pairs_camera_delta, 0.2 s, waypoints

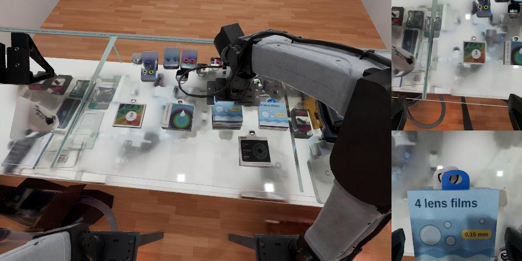R 102 -86 584, -1 25 97, 100 3 0, 98. L -294 -98 308, -1 -5 100, 100 2 1, 98. Camera 559, 0 -46 -89

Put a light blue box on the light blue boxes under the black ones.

R: position x=-2 y=+3 z=+5 rotation rx=-0.1 ry=+0.1 rz=+0.0 grip=+1 | L: position x=+0 y=+0 z=+0
